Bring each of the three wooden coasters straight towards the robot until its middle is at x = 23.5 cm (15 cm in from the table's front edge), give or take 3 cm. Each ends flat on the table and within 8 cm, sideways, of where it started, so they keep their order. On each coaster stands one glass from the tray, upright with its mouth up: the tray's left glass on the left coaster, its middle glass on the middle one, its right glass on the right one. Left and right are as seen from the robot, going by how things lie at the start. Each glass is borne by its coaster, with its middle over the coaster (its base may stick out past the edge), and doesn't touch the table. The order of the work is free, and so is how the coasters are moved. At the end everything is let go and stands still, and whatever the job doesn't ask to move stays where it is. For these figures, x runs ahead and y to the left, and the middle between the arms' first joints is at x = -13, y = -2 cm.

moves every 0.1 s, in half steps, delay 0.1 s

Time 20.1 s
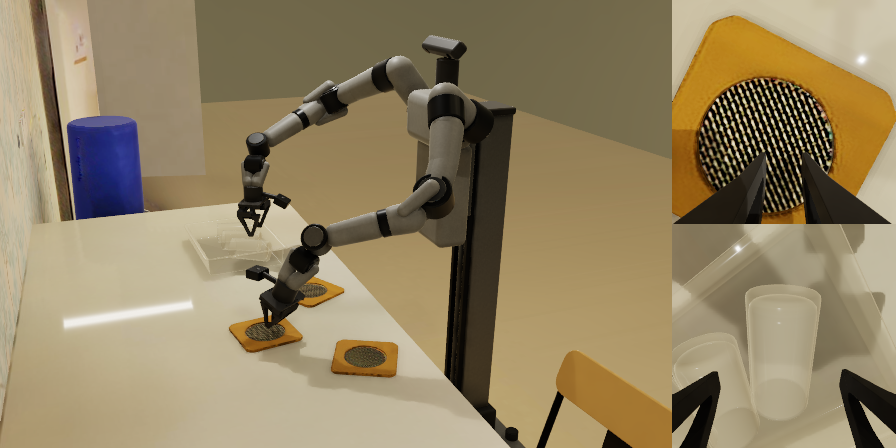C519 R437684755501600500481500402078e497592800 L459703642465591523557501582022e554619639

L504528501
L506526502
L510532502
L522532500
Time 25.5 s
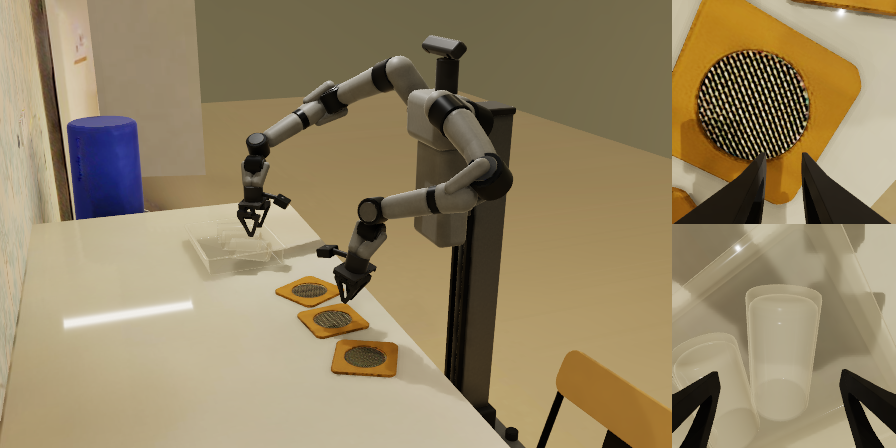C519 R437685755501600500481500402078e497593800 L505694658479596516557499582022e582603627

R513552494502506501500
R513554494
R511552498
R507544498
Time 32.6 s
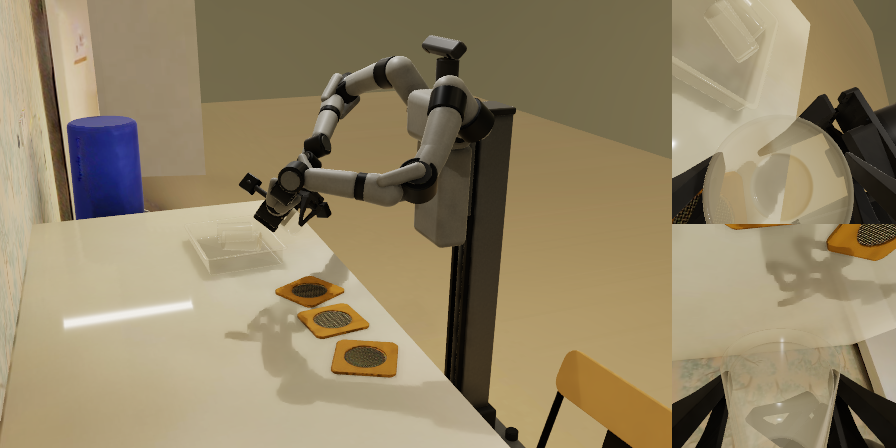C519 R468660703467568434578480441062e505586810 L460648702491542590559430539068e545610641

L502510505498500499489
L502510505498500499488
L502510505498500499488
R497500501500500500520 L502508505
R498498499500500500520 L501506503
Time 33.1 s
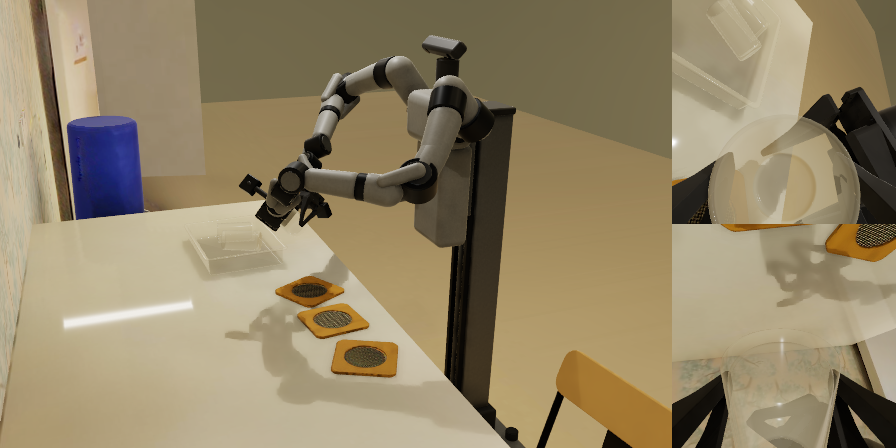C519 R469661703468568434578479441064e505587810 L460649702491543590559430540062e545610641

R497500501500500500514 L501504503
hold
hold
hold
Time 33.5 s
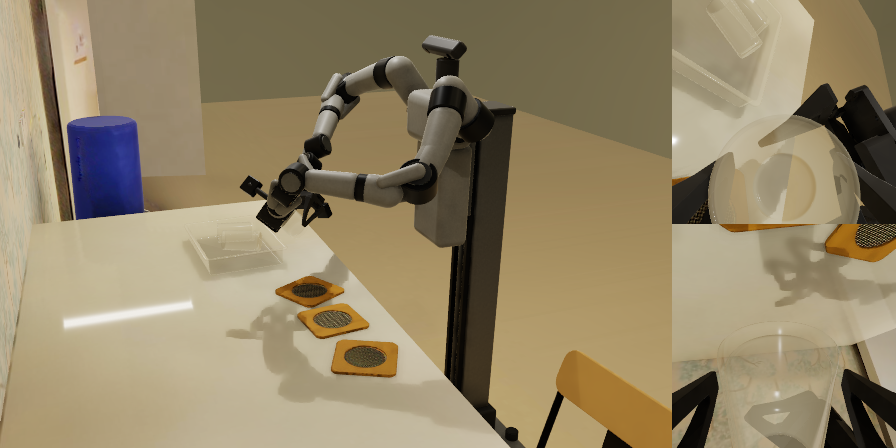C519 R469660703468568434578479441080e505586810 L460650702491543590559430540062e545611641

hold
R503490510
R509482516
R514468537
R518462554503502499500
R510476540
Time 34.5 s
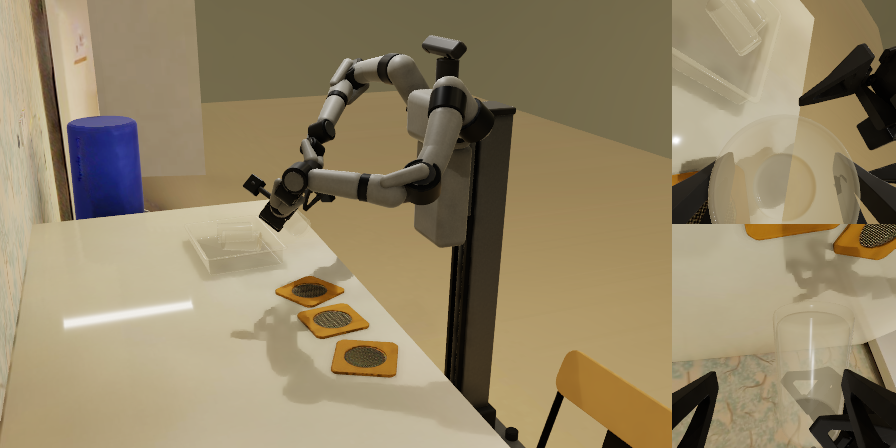C519 R469654716466571439573479435080e513576816 L462650701491545589560431541062e548610639

R472528545511518487500 L529514445490494509490
R465532553513520488500 L536516432488494510490
R465532553511520487500 L535518425488492510490
R468532552511520487500 L533514429488494510490
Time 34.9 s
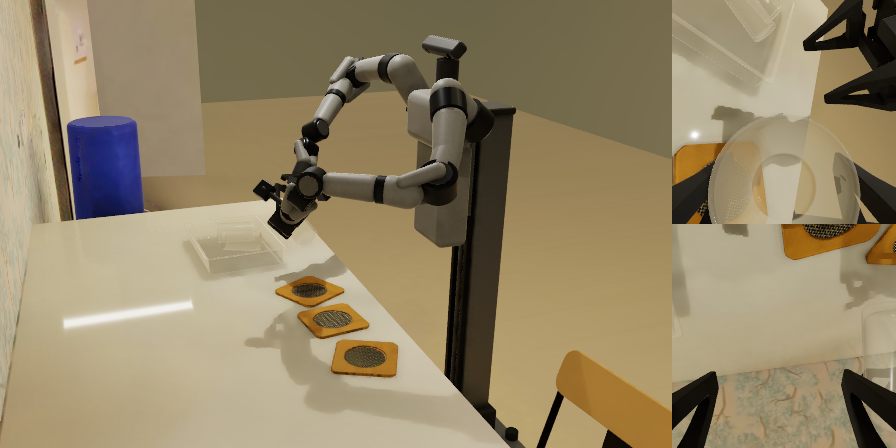C519 R463658725465577447563478426080e513575817 L468653691486549586563437546062e557608633

R466534551514520486500 L537514431488494510490
R481524533508514490500 L523510449491494507490
R482524532508512490500 L524512447491494507490
R478530541509516486500e491500490 L530510443490496509490
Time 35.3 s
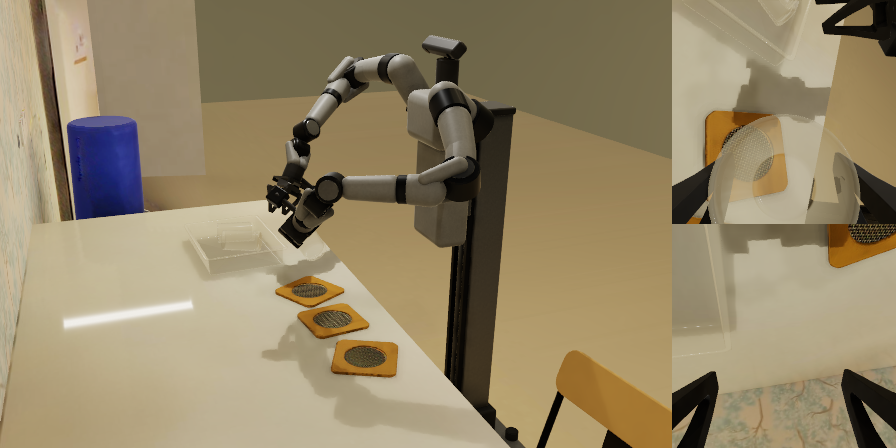C519 R456663734464583457553480418080e513575816 L475655680479554582565445553062e568604628

R467534554511520487500 L539514431488494510490
R481520533508512490500 L526512448492494505490
R483520528508512490500 L527510450492496505490
R475526538509518488500 L529508445489496511490
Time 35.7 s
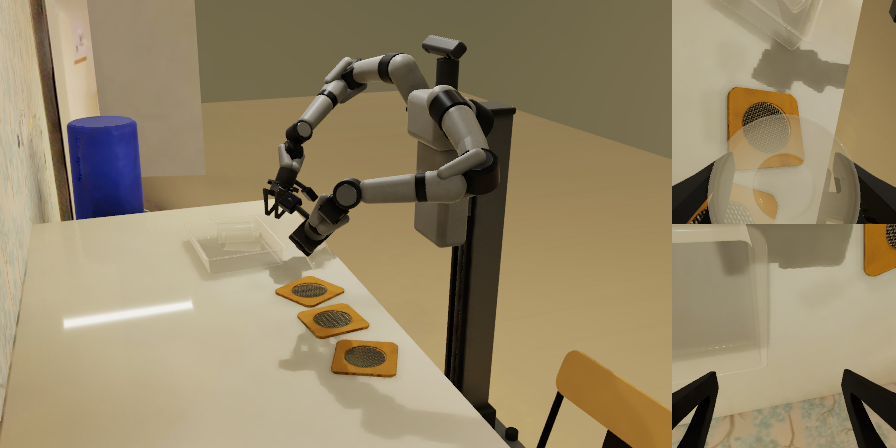C519 R451668742466588465542481411080e511576815 L481657670474557578566452558062e577599626

R468532550511520487500 L538512429486494510490
R484526532508512490500 L527512446490494505490
R487526529509512488500 L525510450491494507490
R481530538509516486500 L527506444489496511490
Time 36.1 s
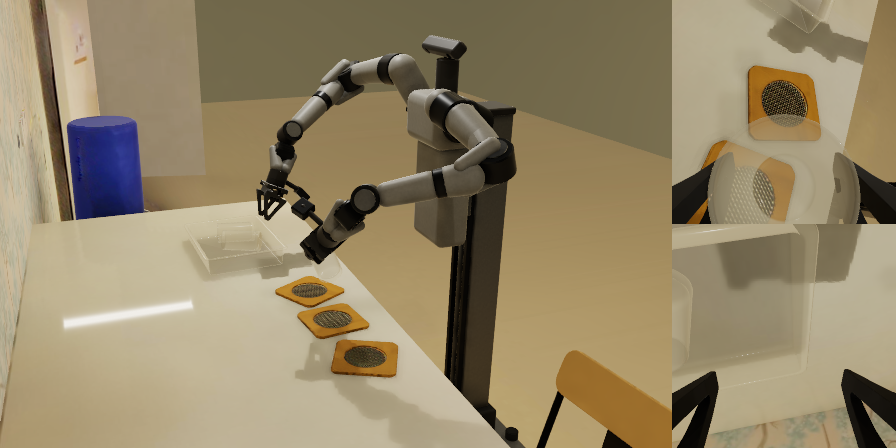C519 R444672749468591474531485406080e509578813 L487659660468561573567460562062e584593624

R468534550511520487500 L540514427486494510490
R486526531507512488500 L527510446489496507490
R488528527507512488500 L528510449490496505490
R481530533509516486500 L531510446490496509490
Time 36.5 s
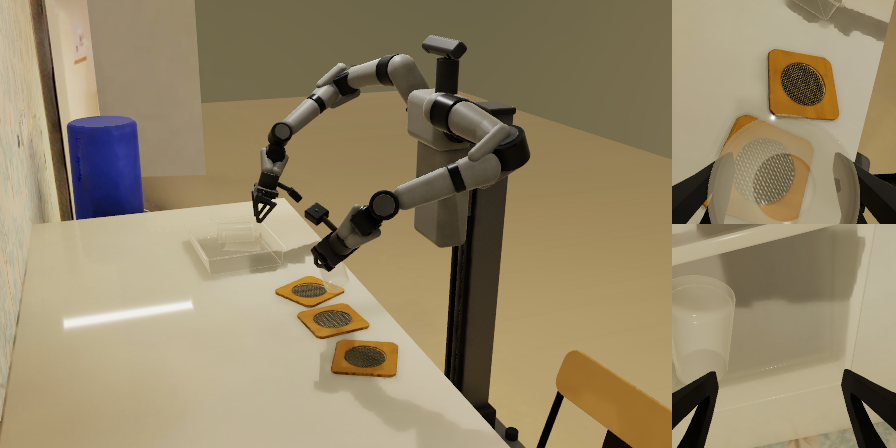C519 R439676757472595483520489403080e506581811 L492661650462563568568469567062e590586625

R473534550511520487500 L542516428486492508490
R488526532506512489500 L531514447490494505490
R491526524506512489500 L532514450490496505490
R484528530508514486500 L533512440488496508490
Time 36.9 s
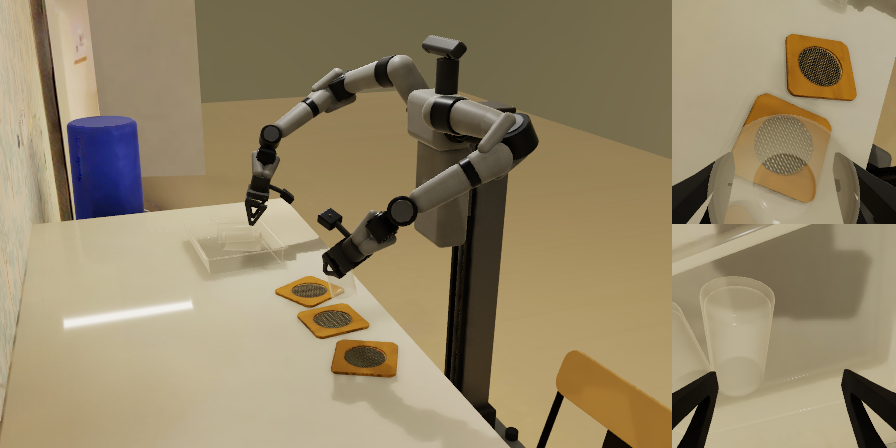C519 R433680765477597492508494401080e503584808 L498662640456565563567477570062e593580625

R476532540509518486500 L544518429486494508490
R490524526506512489500 L534516444490494505490
R501520509503506493500 L532512450490496505490
R500516506503504493500 L533510442488496508490
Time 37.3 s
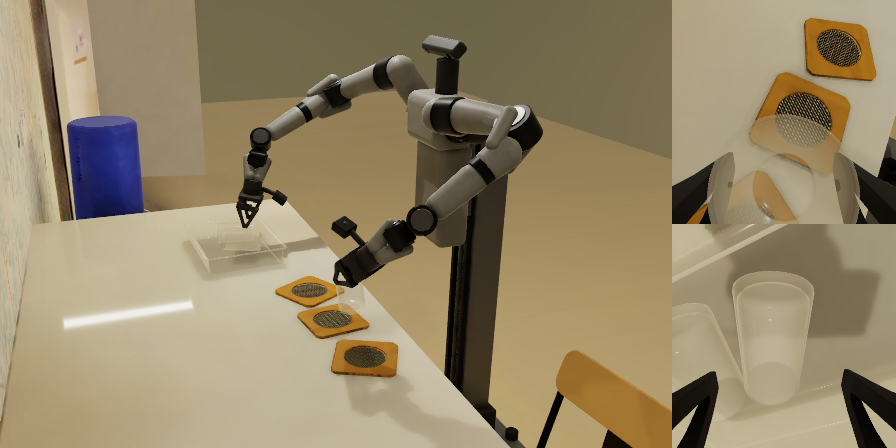C519 R429684772482598499499499400080e500588804 L504664630450565558566485574062e595577626

R495514513503506493500 L543516426484494509490
R500512511502504494500 L535514447488496504490
R507510505 L529522457490498505490
R508508501 L528528455489498507490
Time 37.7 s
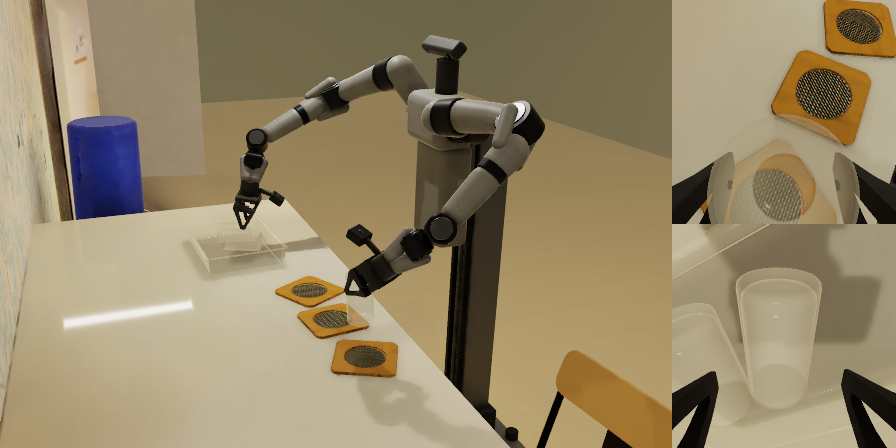C519 R427686773484599500496499400080e498590802 L510666620445566551564494576062e596575627

R508506501 L530534454490496503490
R508506501 L519538479
R508506501 L505536493
R506506502 L502534501
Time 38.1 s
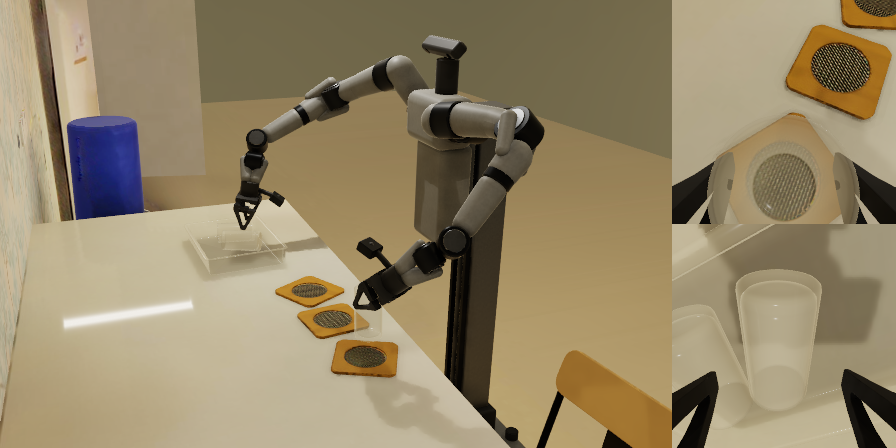C519 R427686774485599500496500400080e498590802 L514673613443567547563499578062e595578626

R504504501 L502526494
L499518491
L497512492
L496508494
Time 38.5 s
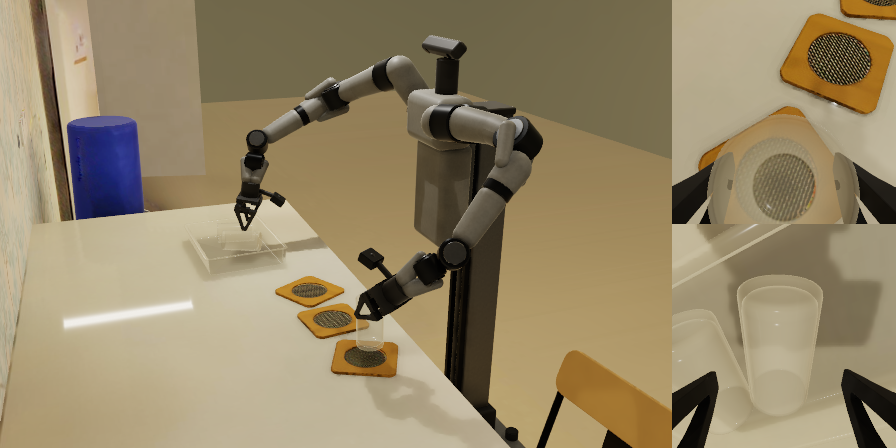C519 R428687774485599500496500400080e498590802 L515678613443567548563498578062e595583626

L500510496
L500510496
L498508495
L498508495
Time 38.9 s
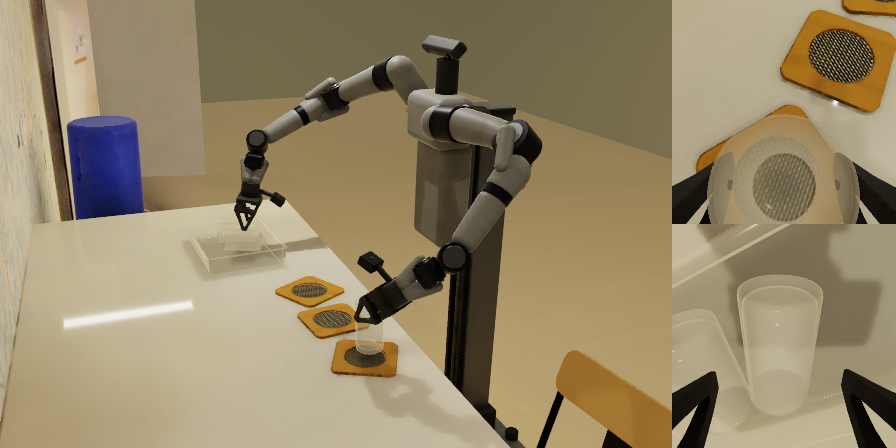C519 R428687774485599500496500400080e498590802 L515680614443567548563498578062e595585625

L498508493
L500504494
L498500495
L498498495
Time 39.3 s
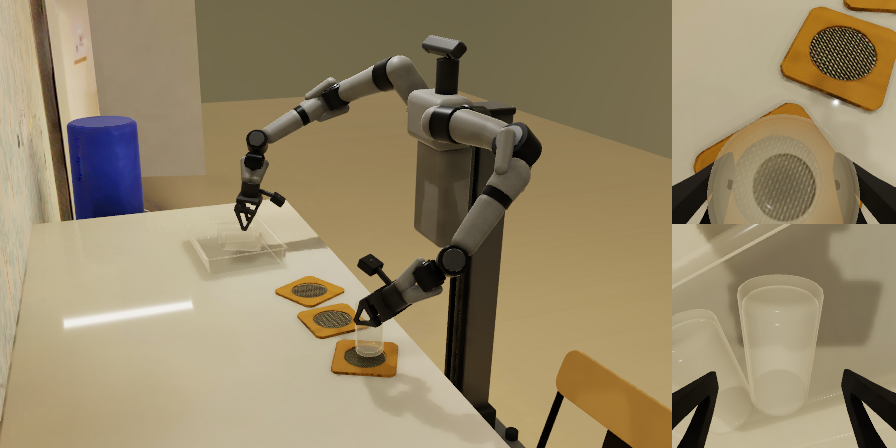C519 R428687774485599500496500400080e498590802 L515682614443567548563498578062e595586625

L498498493
L498498493
L500498496
hold
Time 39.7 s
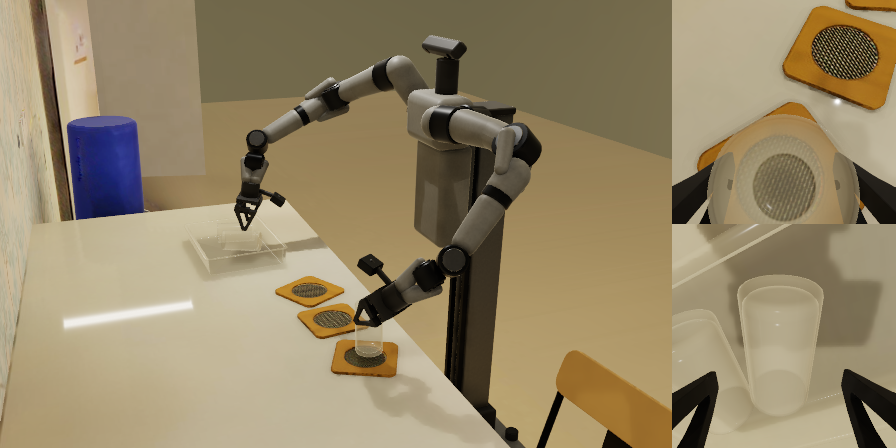C519 R428687774485599500496500400080e498590802 L515681613443567547563499578062e595587625

hold
R503506499500502500493 L500506500
R503514497500502500493 L499512497499500502490
R506530496 L500522500
R507542494500502500500 L501528503
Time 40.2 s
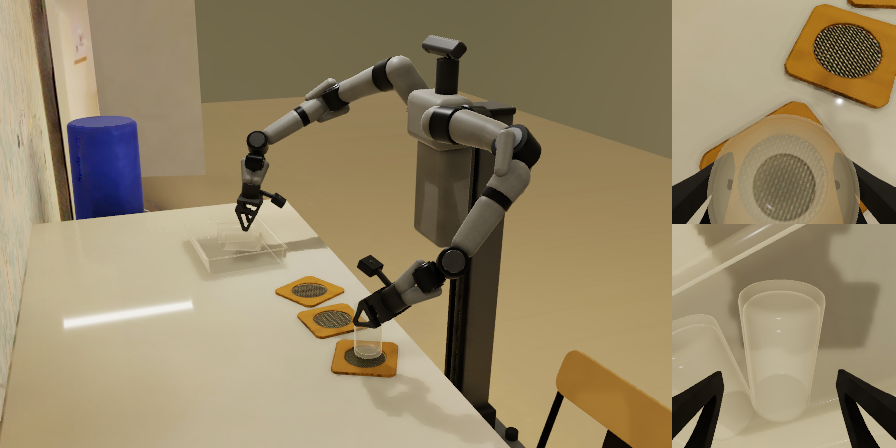C519 R429688774486599501495500400073e498591802 L514683612443567547563500577062e595588625

R506544496 L501524503
R502540494 L499518502
R498534493 L502516501
R498530495 L507518505
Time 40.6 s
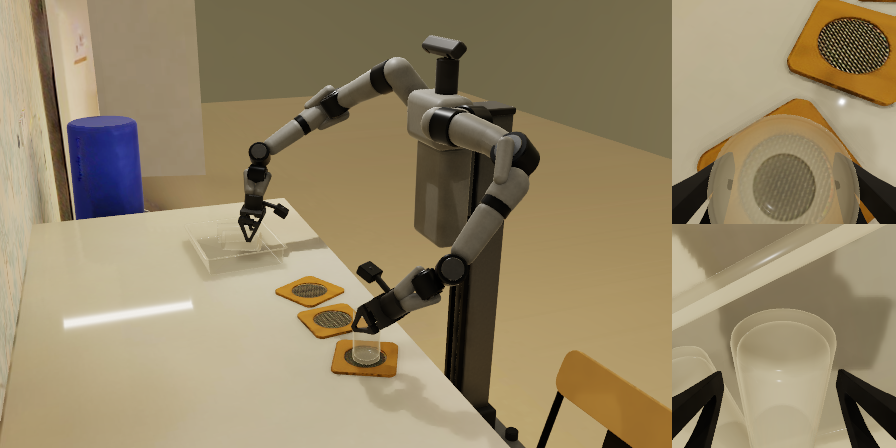C519 R431697774488599502495501400073e498596801 L513685612442566547563501577062e594591625

R496520494 L511518504
R495512496 L513516505
R493504495499502504477 L512516507501500496526
R491500495499502504477 L511516506501500496526
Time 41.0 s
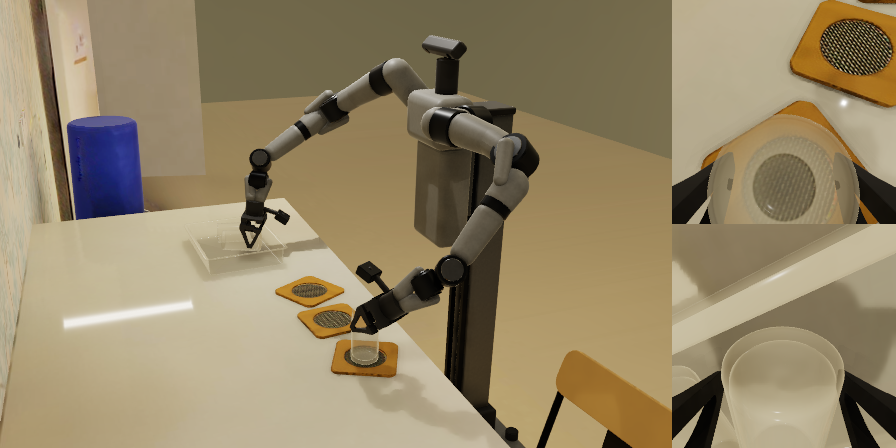C519 R431701774488599502494501400068e497599799 L513686612441566547564502577065e594592625

R495498496499500504488 L509514504501500496519
R495498496497500501488 L504506501
R495498496497500501489 L504502500
R495498496
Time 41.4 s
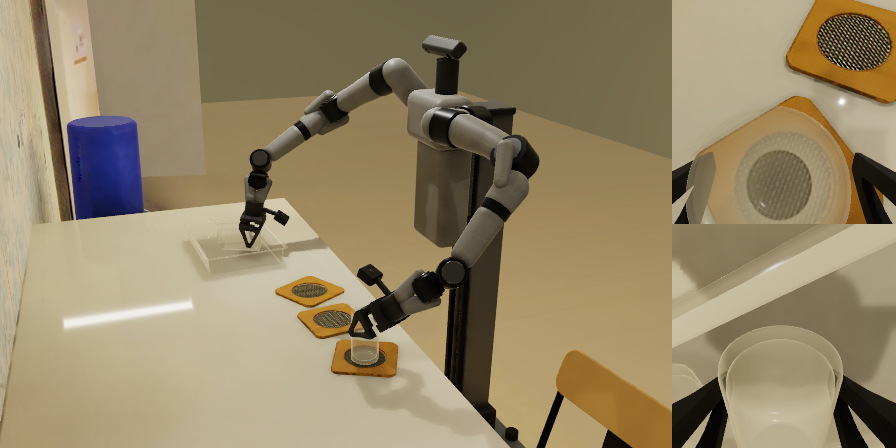C519 R431701774487599502494501400062e497599799 L514687613442566547564501577087e594593625

R497498497
R498484499 L503488499
R498468499 L505476498
R498434499 L512450492
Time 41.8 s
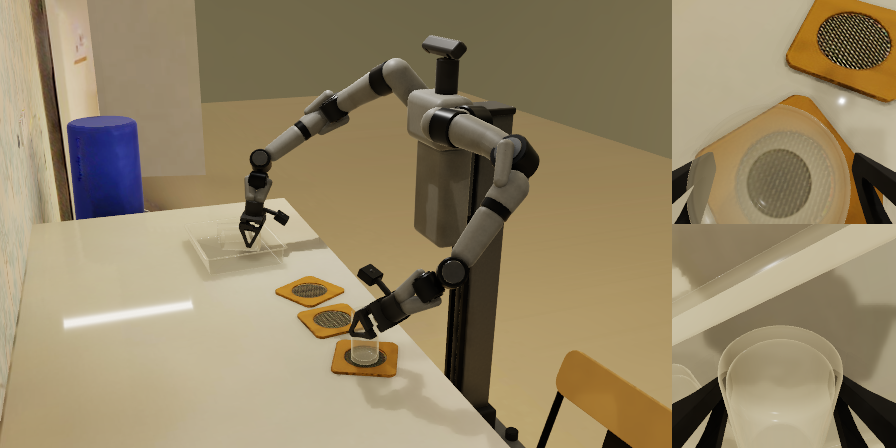C519 R431701773487599500494500400062e498598800 L515687612442567547564501577087e594591625

R494402504 L513424488
R497396492498496506490 L502412494502502501500
R503406480496492511490 L496414509505504498500
R520440463493486512490 L480438537509506493500
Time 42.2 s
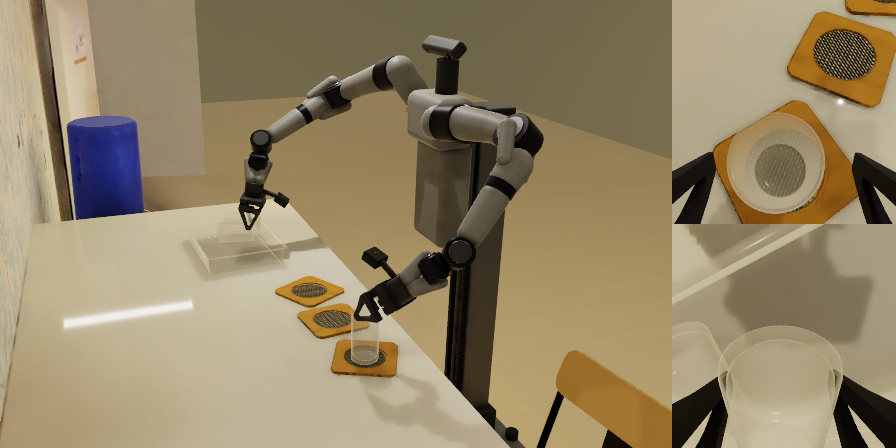C519 R432684770485599498497498400062e500588805 L516674611442567547563500578087e595581626

R524466453490484515490 L470458551513508488500
R521476456490486515490 L465466553514508490500
R520478458491484514490 L460468555514508492500
R517476455490484515490 L454468560514508492500
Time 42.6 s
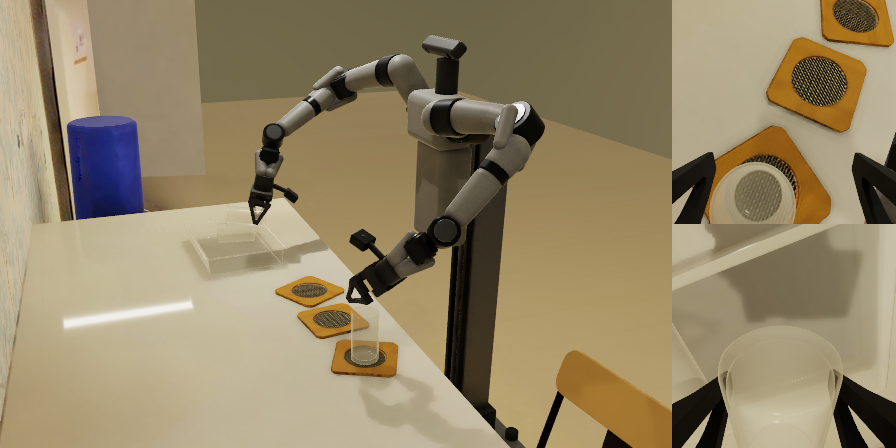C519 R438678761477597490508491401062e504582810 L512668619449568553564489576087e595576627

R521476450487484517490 L451468567516510491500
R523476449487482517490 L453468568516510491500
R522478453490482515490 L454466566516508491500
R521476450490482515490 L453466568518508492500
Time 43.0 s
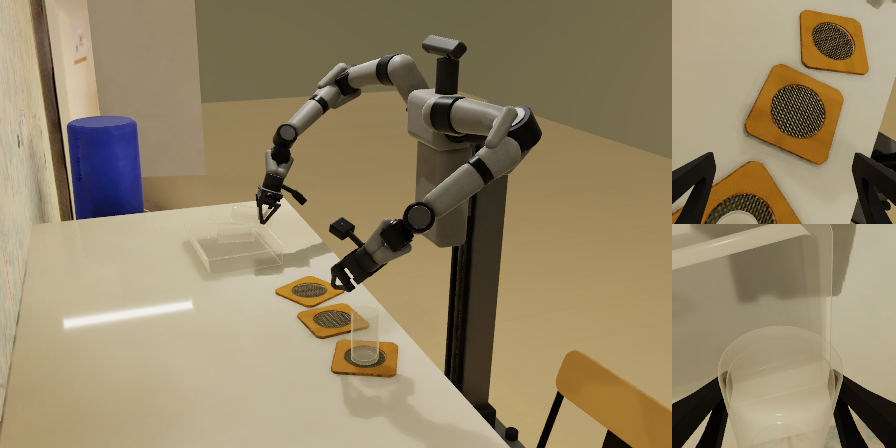C519 R443675750469593479522485404062e507580812 L504663630457567560565477572087e594578626

R522476446487482517490 L451466567518510492500
R524478447487482517490 L452466570516510491500
R523478449487484517490 L454466570515510493500
R524480447488482515490 L455464569517510494500
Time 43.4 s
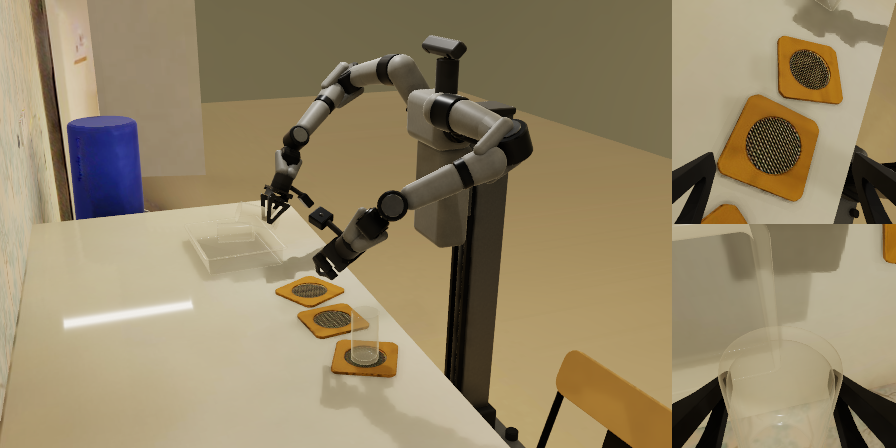C519 R448671739463587467536480409062e509579814 L495659641465564568565464567087e590585625

R527480446488482515490 L454466566516510491500
R526482448488482515490 L454466566516510491500
R531482446488482515490 L453464563515508493500
R529482447488482515490 L453466563515508493500
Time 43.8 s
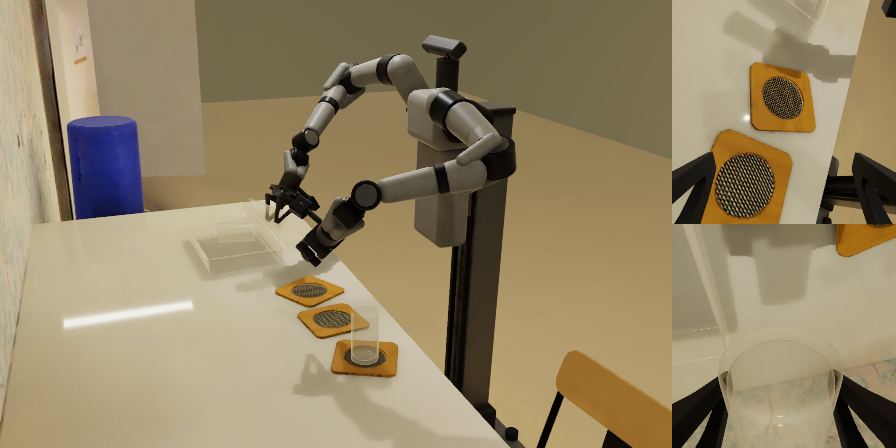C519 R453667729459579455550478416062e509579814 L486654654473559576565453560087e582593624

R530480443488482515490 L454466564516510491500
R527482444488482515490 L456466565516510491500e437518513
R531482439486480514490 L456464565516510491500e437514515
R533482442487480512490 L458466565516510491500
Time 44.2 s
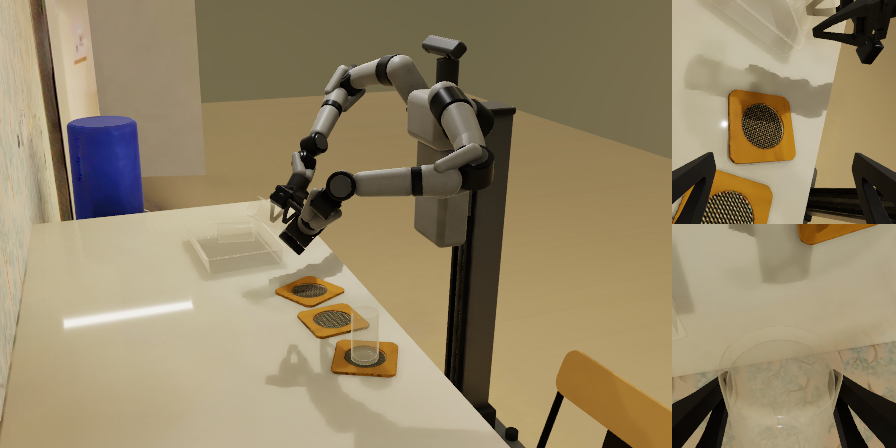C519 R458664719457571444562478424062e509581813 L477649665479553582563443553087e571598626

R520488463491488507490 L473474543510506495500
R516488468493490508490 L481480540508506495500
R517488466492490510490 L480482535509506493500
R523486462491488507490 L478478541510508495500
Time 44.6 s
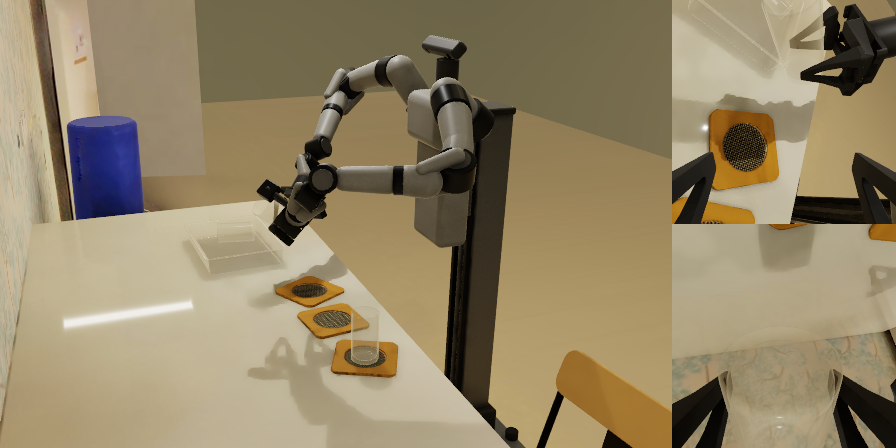C519 R462662712457565437570479431062e508583812 L471646672484549585561437548087e563601629

R519488467493490506490 L481478538510506497500
R514490475493492506490 L487484529508504497500
R512492479494494504490 L492488522508504497500
R511494483497494503490 L492486521505506498500
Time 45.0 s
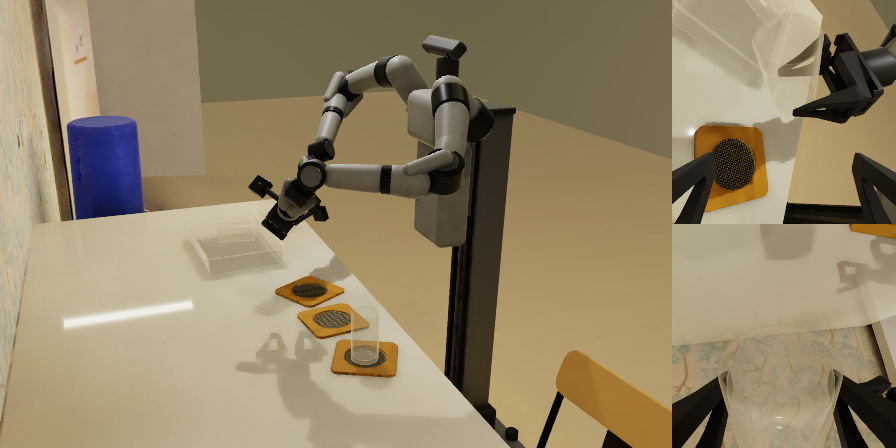C519 R465661707459561432574480436062e507585811 L467644678487546588560433544087e557602631

R508492484497496503490 L496488518505506498500
R508492484497496503490 L496488516505504498500
R508492486497496503490 L497490514
R509492486497496503490 L497490514
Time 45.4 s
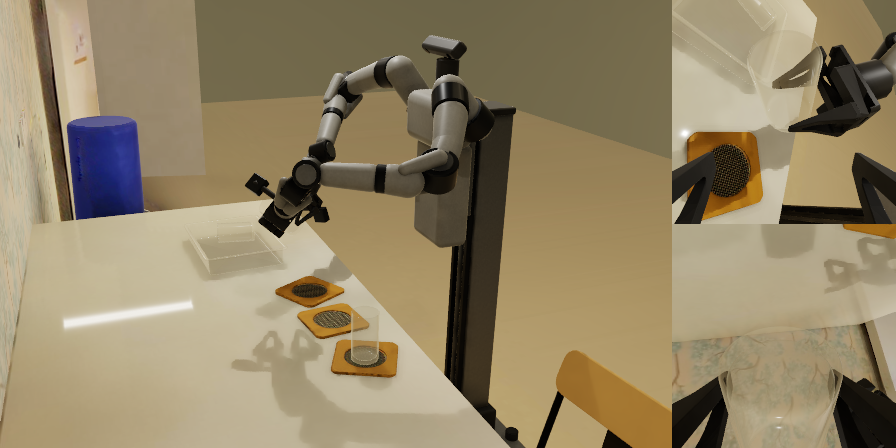C519 R466660705459559431576480438062e506586811 L466643680489545589559431542087e554602633

R509492486495496502490 L496488516504504500500
R507494488 L495490513
R505496491 L499492508
R502496494 L503494508
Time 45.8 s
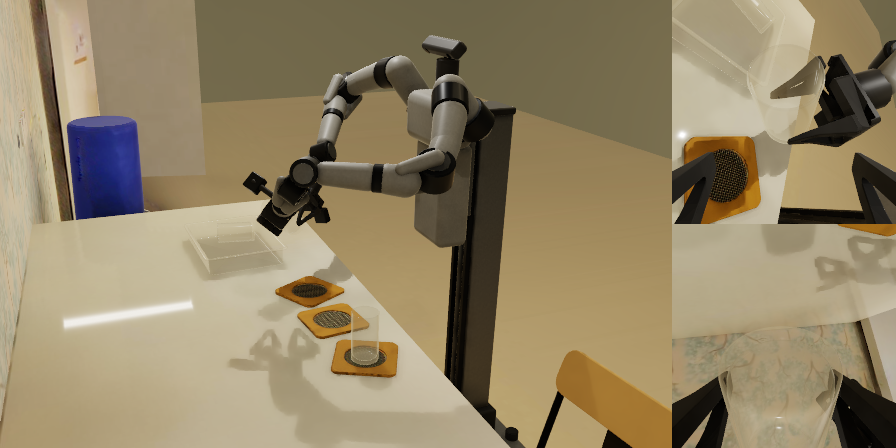C519 R467660703460558429577480440062e506586811 L465642681489544589559431541087e553602633

R502496494 L504494506
R501496496 L504494506
R501496496 L504494506
R501496496 L502496505
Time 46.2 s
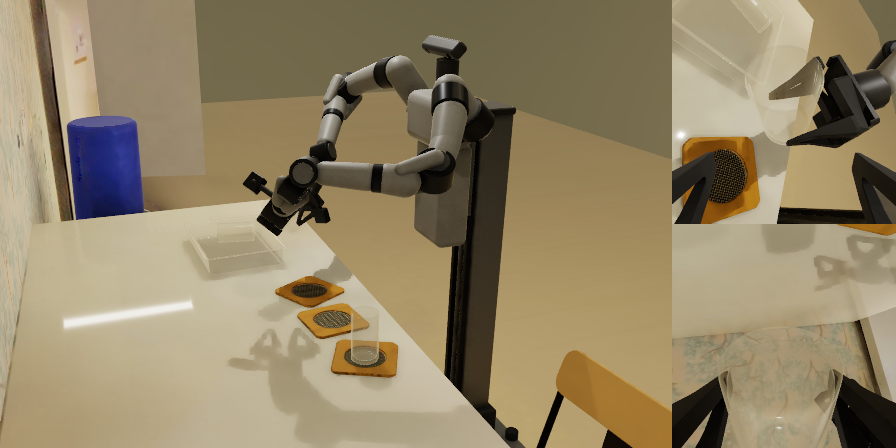C519 R467660703460558429577480440062e506586811 L465642682490543589559431541087e553602633

R501496496 L501496503
hold
hold
hold
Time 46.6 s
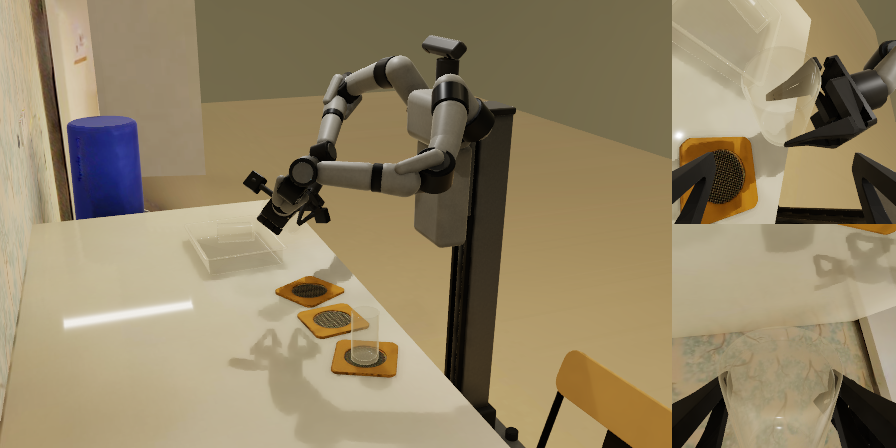C519 R467659703460557429577480440062e506586811 L465642682490543590560430540087e553602634

hold
L496504509
L492506521
L486516542
L480526554499498497500
L479530562
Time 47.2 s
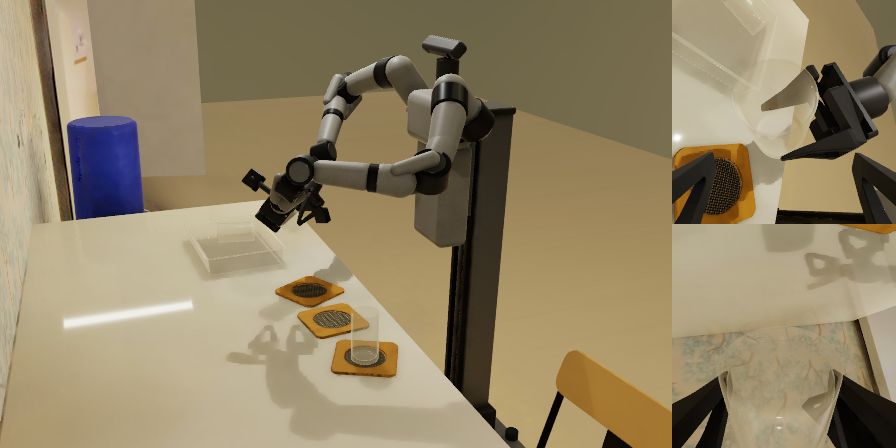C519 R467659703460557429578480440062e506586811 L463642688491543590560430539087e550604635

L483534562
L489534551
L492532544
L495524530
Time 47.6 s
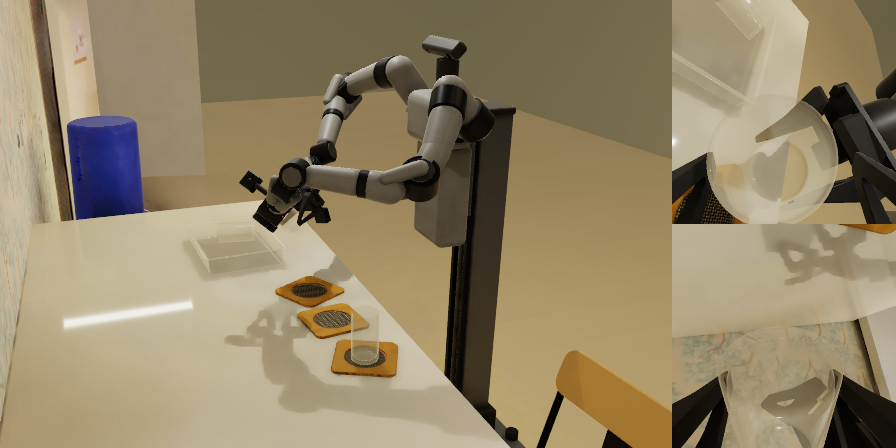C519 R467659703460557429578480440062e506586810 L461647699492542590560430538087e546609640

L497518520
L495512507498498499463
L497510503498498499463
L498506499497498501477
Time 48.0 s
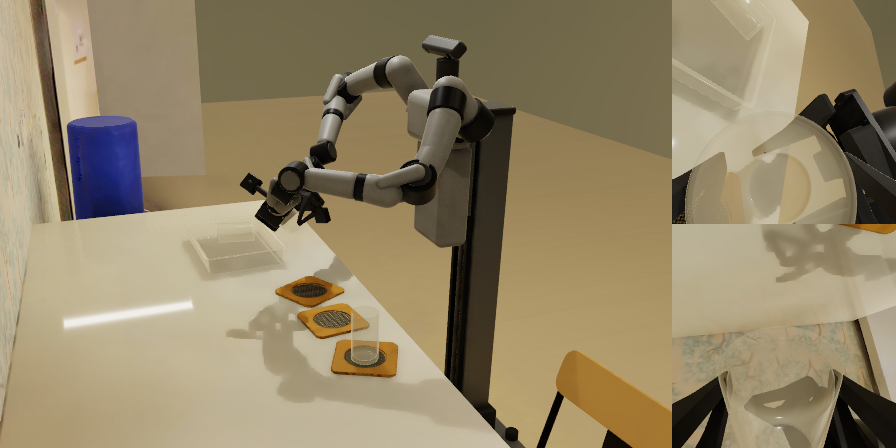C519 R467659702460557428578479440062e506586810 L460649703492542590560429539067e545611641

R497502503 L499502502500498500489
R497502503 L499502502500498500489
R497502503 L499502502500498500489
R499502502502500501520
R499502502502500501520
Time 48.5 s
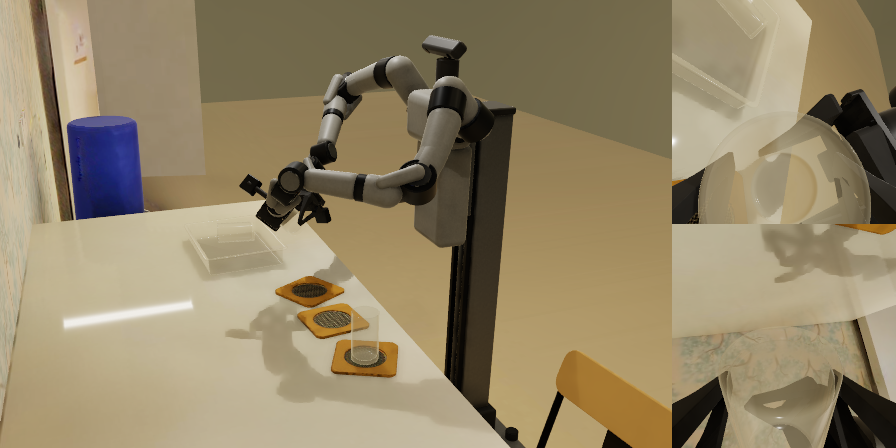C519 R468659702461557428578479441064e506586811 L460650703492543590559429539062e545611641

R499502502502500501514
L497502497
hold
hold
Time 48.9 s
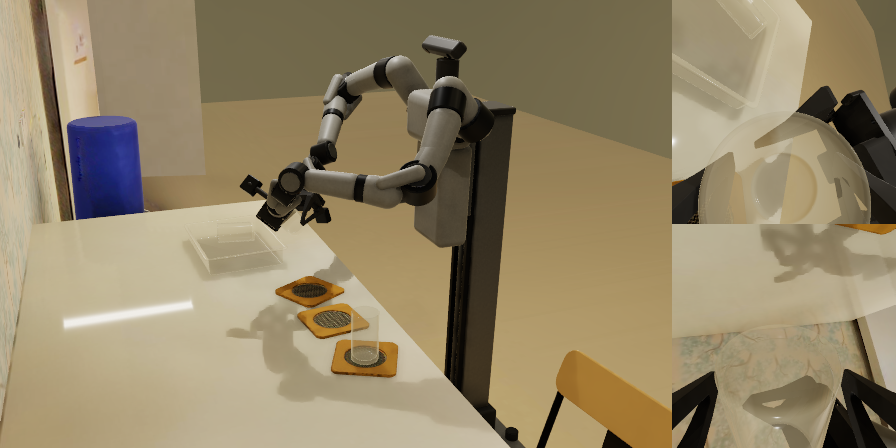C519 R468659702461557428578479441080e506586811 L460650703491543590559429539062e545612641

hold
R505492510
R509484521
R516474542
R518470560503504499500
R510478547
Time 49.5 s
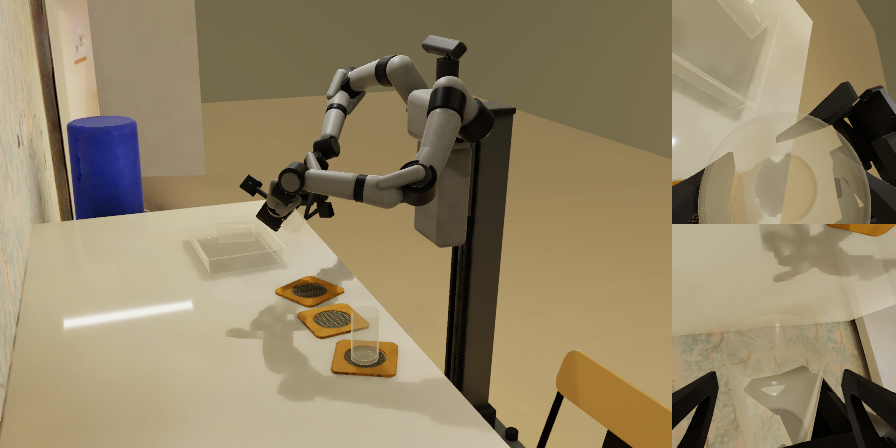C519 R471656707461558429578480441080e509582814 L460650703491543590559429539062e545612641

R489494547505508498500 L508504490497500503490
R478506558511512493500 L514508480493498506490
R477508560512514492500 L515508476493498506490
R474516557512514492500 L525518462490496509490
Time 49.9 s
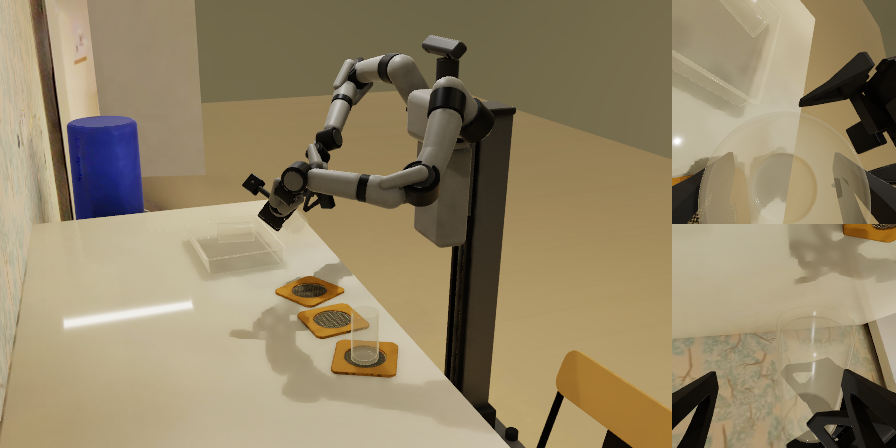C519 R469654717458562434574482435080e515576817 L462650702490545589561432541062e548611639

R467524558514516490500 L534518451486496514490
R460526566516518491500 L542524441484494515490
R470514544510512495500 L527520457490494509490
R470516544511512493500 L527516457490496509490
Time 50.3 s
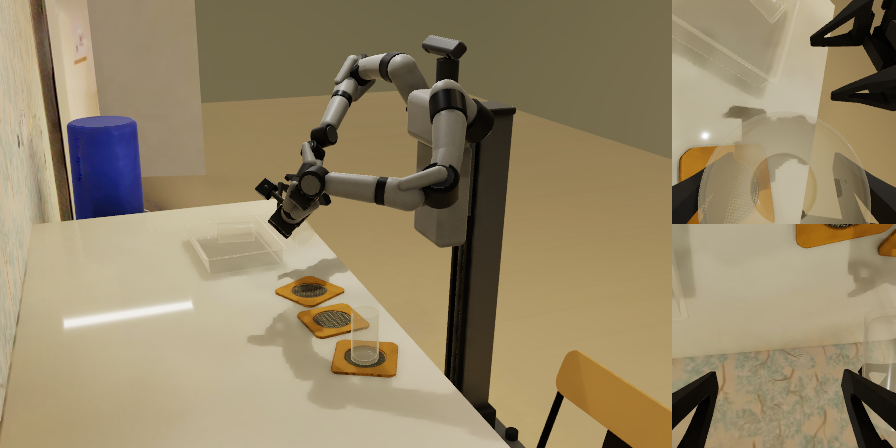C519 R463658728456570444567484427080e517573819 L468654693484552584565441548062e558610634

R467522554514516490500 L532514448485496516490
R457524563515520493500 L540520434480494518490
R474516541510512495500 L529520447486494510490
R475518544511512493500 L531520452488496510490
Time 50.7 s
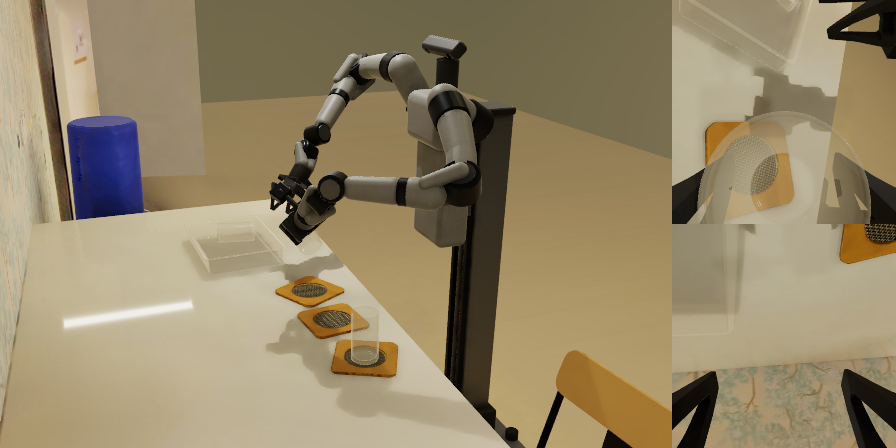C519 R457662737454576454559488420080e517573819 L475657684477557579568451555062e569607629

R469522554514516490500 L532516448485496518490
R459526564516518491500 L542524433481494516490
R475516538511512493500 L531522447484494509490
R476516536509512493500 L530518454486496510490
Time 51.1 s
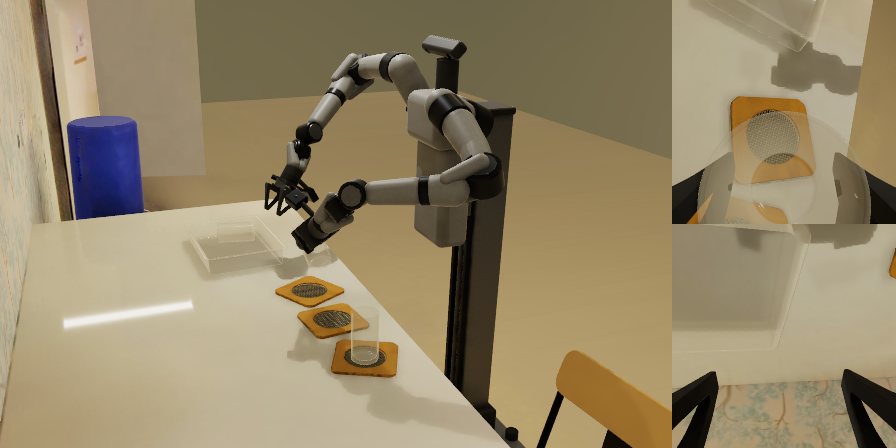C519 R450667748454582467550493414080e516573818 L482661675469561573570463561062e579602626

R471522549512514492500 L534514451485496518490
R459526564515518493500 L542524435480494518490
R478520541511512493500 L534524451485496507490
R483520534510512491500e486502486 L525526469487498506490
